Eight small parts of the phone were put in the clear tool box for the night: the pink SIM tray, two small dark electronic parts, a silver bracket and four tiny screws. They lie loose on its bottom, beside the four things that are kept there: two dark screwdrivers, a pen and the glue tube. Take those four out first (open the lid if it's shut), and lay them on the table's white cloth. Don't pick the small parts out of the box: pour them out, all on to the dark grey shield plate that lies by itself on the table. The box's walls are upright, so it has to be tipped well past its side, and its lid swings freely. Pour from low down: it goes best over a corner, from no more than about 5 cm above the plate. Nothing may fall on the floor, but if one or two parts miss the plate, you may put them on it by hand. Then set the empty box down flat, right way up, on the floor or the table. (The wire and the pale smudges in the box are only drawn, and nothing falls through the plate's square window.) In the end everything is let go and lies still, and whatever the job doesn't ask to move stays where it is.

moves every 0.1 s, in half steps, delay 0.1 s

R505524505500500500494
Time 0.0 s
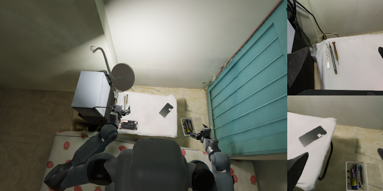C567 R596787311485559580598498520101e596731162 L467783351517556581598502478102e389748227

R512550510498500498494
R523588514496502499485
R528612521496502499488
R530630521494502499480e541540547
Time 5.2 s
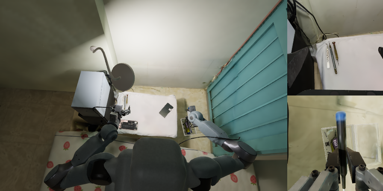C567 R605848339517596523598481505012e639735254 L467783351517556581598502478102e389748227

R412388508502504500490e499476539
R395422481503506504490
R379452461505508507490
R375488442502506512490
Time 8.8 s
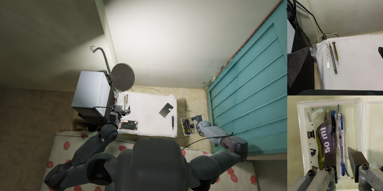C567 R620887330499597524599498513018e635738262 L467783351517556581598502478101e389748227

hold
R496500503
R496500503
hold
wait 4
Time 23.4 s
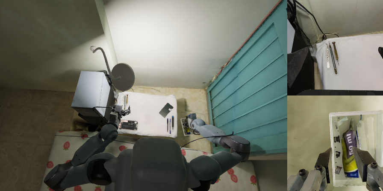C567 R607881332499597524599498514033e636736263 L467783351517556581598502478101e389748227

R523538490
R511512496
hold
hold
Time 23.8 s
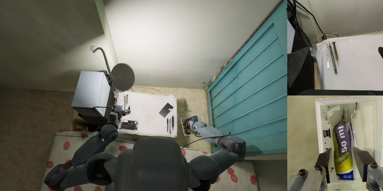C567 R611888330498597524599498514033e634740263 L467783351517556581598502478101e389748227

hold
R498524502
R499548504
R504546499
R512532498
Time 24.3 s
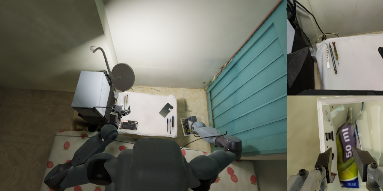C567 R610893331497597524599499514033e631744265 L467783351517556581598502478101e389748227

R512522500
R504520497
R504512497500500500466
R504504497500500500466
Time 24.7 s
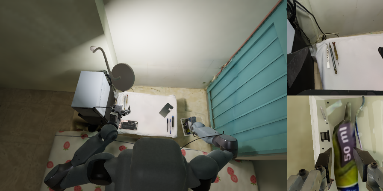C567 R611898331498597524599499514028e628747266 L467783351517556581598502478101e389748227

R504500499500500498478
R502500500500500498478
R502500500500500500478
R500500498
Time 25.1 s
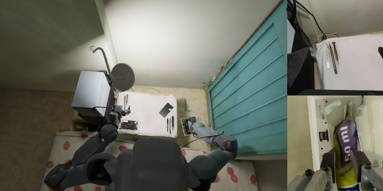C567 R611898331498597524599498514023e628747266 L467783351517556581598502478101e389748227

hold
R500472502
R499444504
R495400519501490496490
R483372528501480492490
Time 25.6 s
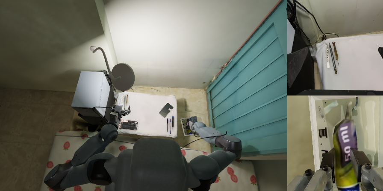C567 R612891330500597523599497515023e632742265 L467783351517556581598502478101e389748227

R474358537497460484490
R468358536494442477490
R465356539494444481490e523424516
R465358533494452487490
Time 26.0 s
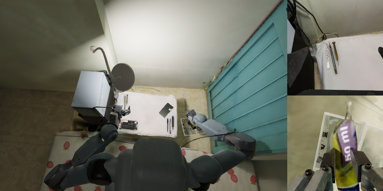C567 R610863335507598520588484546023e640724266 L467783351517556581598502478101e389748227

R460360526495466497490
R457360518497476505490e502356542
R435378500498476511490
R414394483498474513490
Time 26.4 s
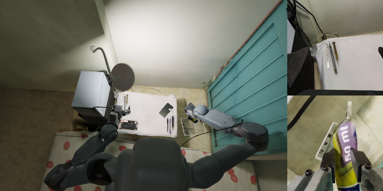C567 R601835339503598518574486565023e641701274 L467783351517556581598502478101e389748227

R387430460496464511490e489438516
R373456452496456511490e480458534
R363484442494454511490
R370498445496456509490
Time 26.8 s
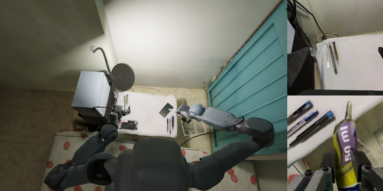C567 R578823332491599514555493583023e638689279 L467783351517556581598502478101e389748227

R367510441498456509490
R367518441498456509490
R367528443498454511490e423510589
R371536449498452511490e409512592
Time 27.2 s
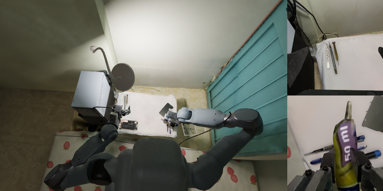C567 R551825321481598508526497597023e629691292 L467783351517556581598502478101e389748227

R401546457499466504490
R421552468498480502490
R456546484498490502490
R481538497e458512528
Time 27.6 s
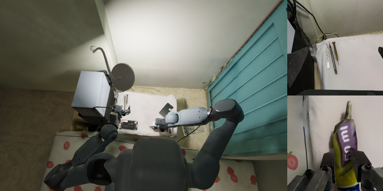C567 R532834312476597502504499600023e614696307 L467783351517556581598502478101e389748227

R499522506502500500514e466490523
R503506504502500500508
R503500506502502500505
Re493492505
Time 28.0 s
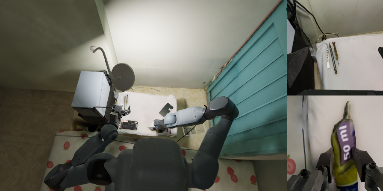C567 R530838312476597502503498600030e609697310 L467783351517556581598502478101e389748227

Re493492505
hold
hold
hold
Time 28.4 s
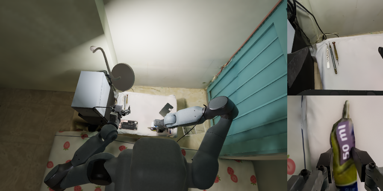C567 R530838312476597503503498600030e608695310 L467783351517556581598502478101e389748227

R502474502
R507448503
R546436506504492497500
R582434503506484497500e539406458
R617456507513472492500e538410452
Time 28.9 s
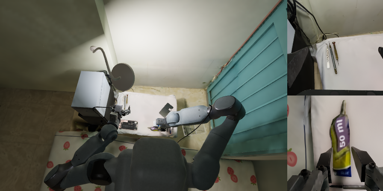C567 R536828313476597503499496600030e612686307 L467783351517556581598502478101e389748227

R632478508520458488500
R635502504521454484500
R635516506523452482500
R632532508523450480500e519490480
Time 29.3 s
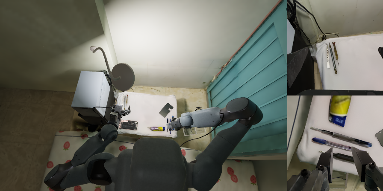C567 R562825316483598512466482592030e618672299 L467783351517556581598502478101e389748227

R632542510524450477500e516508489
R627558513527448479500
R623568508528444476500
R619580506527444473500
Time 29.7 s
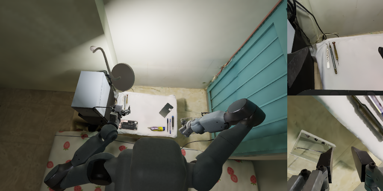C567 R587834320489595528430473566030e620675298 L467783351517556581598502478101e389748227

R611588506527444473500e507594515
R605598507528442475500e520616500
R607602505528444476500
R600606504526452477500
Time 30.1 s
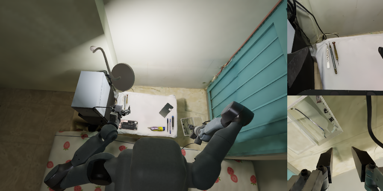C567 R607852323490589545405478523030e620694301 L467783351517556581598502478101e389748227

R598608502522458476500e514634467
R587608500516464477500e516624454
R594602503514476475500
R564582502507486482500
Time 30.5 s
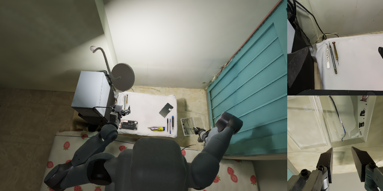C567 R625873322489584554401492491030e622719296 L467783351517556581598502478101e389748227

R541562503504494489500
R515530505e509530472
R503510504e515506481
R507498507
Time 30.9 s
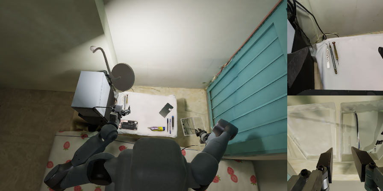C567 R631884322491583555401499485030e622732290 L467783351517556581598502478101e389748227

hold
hold
hold
R502522502
R502542502
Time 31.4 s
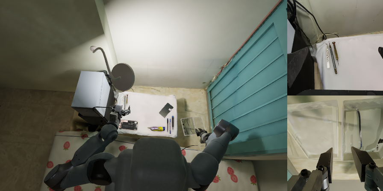C567 R632884323492583555401500486030e623732289 L467783351517556581598502478101e389748227

R498550498
R500548502500500500500e497546464
R501534504e506532466
R507518505
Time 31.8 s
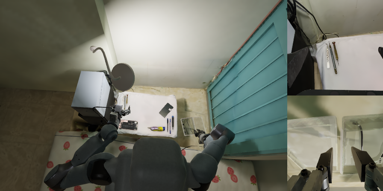C567 R631894322491583555401499486030e621741284 L467783351517556581598502478101e389748227

R507512503
R500514500
R496510501500500502470
R498504500500500500470e511502484
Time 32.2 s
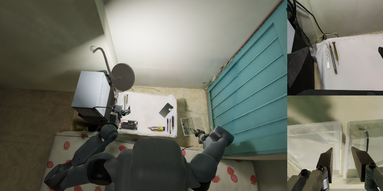C567 R632896323492583555401499487024e621744281 L467783351517556581598502478101e389748227

R500500500500500500482e512498486
R500500498500502502487
R499500496500500500486
R499500496500500500486
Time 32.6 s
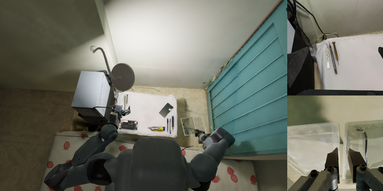C567 R632897323492583556401499487014e622744280 L467783351517556581598502478101e389748227

hold
hold
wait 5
R500488500
R500474500
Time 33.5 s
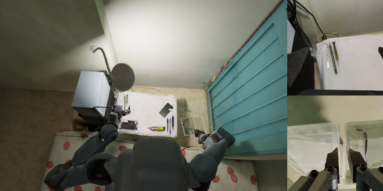C567 R632896322492583555401499487014e622743280 L467783351517556581598502478101e389748227

R503468504
R501468504
R500482502e521478490
R500494502e516492487
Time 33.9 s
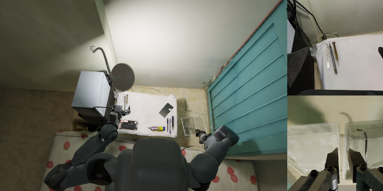C567 R632891322492583555401499486014e625738281 L467783351517556581598502478101e389748227

R503498504
hold
hold
hold
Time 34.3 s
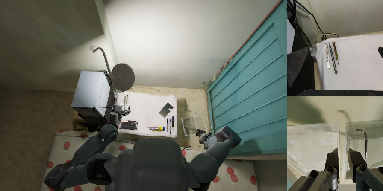C567 R632890323492583556401499487014e627737280 L467783351517556581598502478101e389748227

R494486501500516500490
R486474501500530500490
R464450501500550502490
R455430500500564502490e538446485
R442412505501568506490e542444474
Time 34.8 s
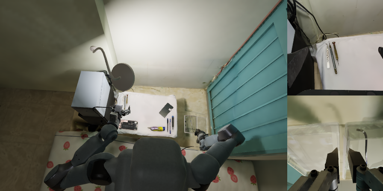C567 R631883322510583555401502516014e630730281 L467783351517556581598502478101e389748227

R439400513501570506490
R436390528501568508490
R436386538500566510490e520464486
R442384549499566514490e522472478
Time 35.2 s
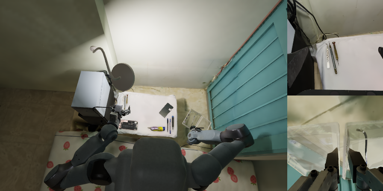C567 R623863324535583542422501563014e635720279 L467783351517556581598502478101e389748227

R438386560500564520490
R438388572502558524490
R442392580505552526490
R445400579506544531490e511492484
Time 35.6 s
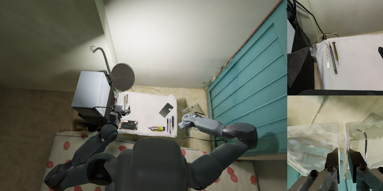C567 R611841334538590522459494591014e638715277 L467783351517556581598502478101e389748227

R446406581509538537490e515502473
R452420570509534539490
R451430564512528541490
R452438558508526543490
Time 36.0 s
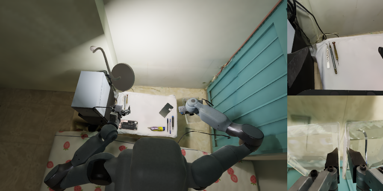C567 R599823348518597519489483598014e640713273 L467783351517556581598502478101e389748227

R451440554504526544490
R448444550498528545490
R443448545491528549490
R436450536487532551490
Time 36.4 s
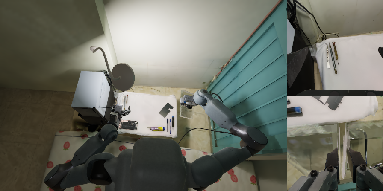C567 R587811357488598518514484598014e642714270 L467783351517556581598502478101e389748227

R428452528486534555490e492534499
R412460510494540554490e502542469
R398468499503546550490
R383484473509542537490
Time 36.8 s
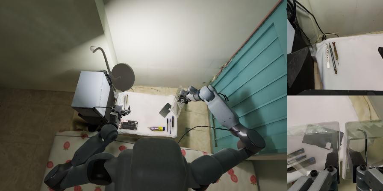C567 R569801362455587521544501590014e641720267 L467783351517556581598502478101e389748227

R374496458511538528490
R374508454510528521490
R390518463508520513490
R410514476506514509490e484534503
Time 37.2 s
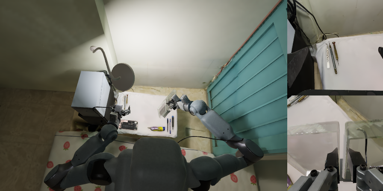C567 R547801357449576542567504574014e642729256 L467783351517556581598502478101e389748227

R427514481503512508490e488520510
R462508491503506504490
R480500491
R496500499
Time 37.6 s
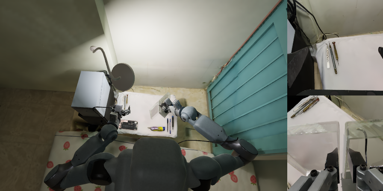C567 R536804354449572547572505570014e639734256 L467783351517556581598502478101e389748227

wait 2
R504502487510500510490
R509504474518500519490
R521516458518500519490
R517512458520498521490
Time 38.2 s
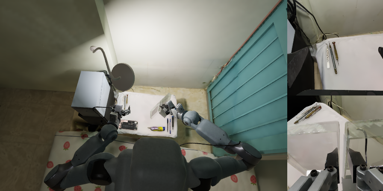C567 R537803352443562554571505570014e642732250 L467783351517556581598502478101e389748227

R519510462518498519490
R522512467515500517490
R522510476513500514490
R518514478510500510490
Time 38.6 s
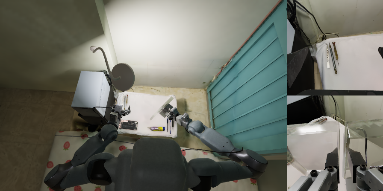C567 R540803346434544561570505571014e645728242 L467783351517556581598502478101e389748227

R517508485510502510490
R517510483510500510490
R517510483510500510490
R519512484510500510490
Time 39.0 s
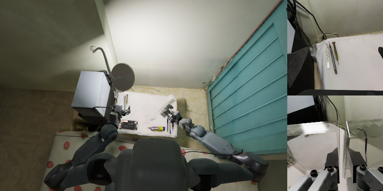C567 R542803343431533565570505571014e645728238 L467783351517556581598502478101e389748227

R516512485510500510490
R516514485510500510490
R515512483513500514490
R519514482515500516490
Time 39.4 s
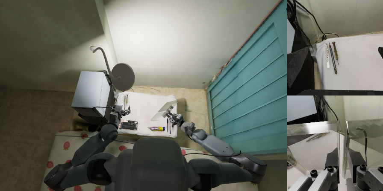C567 R545804340429520567569505572014e644730237 L467783351517556581598502478101e389748227

R521520480515500514490
R521520482513500514490e479544475
R514516487507500507490e483532477
R510510500
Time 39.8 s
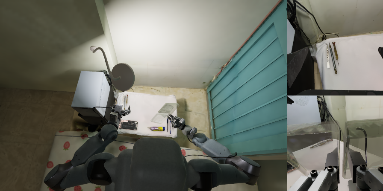C567 R548806336427506568568505573014e641737234 L467783351517556581598502478101e389748227

R505498503
R500498502
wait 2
R484480511508490490490
R467462520516482479490
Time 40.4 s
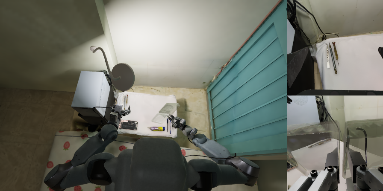C567 R548806336426506567568503574014e641738234 L467783351517556581598502478101e389748227

R458438534535474467490
R449434534545466459490e497504519
R454444535549468454490e495508517
R459450532549470454490
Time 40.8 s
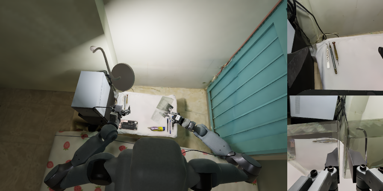C567 R539798341416513552546467582014e641736238 L467783351517556581598502478101e389748227

R460464524546470451490
R461472521545472447490
R462482517541472446490
R464488513538472444490
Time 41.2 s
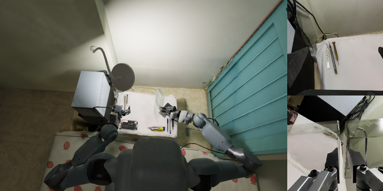C567 R533794345414532540507430571014e641736244 L467783351517556581598502478101e389748227

R464500513538474440490e488514535
R461508507536476441490e479524540
R459514508534476441490
R459526508531474439490
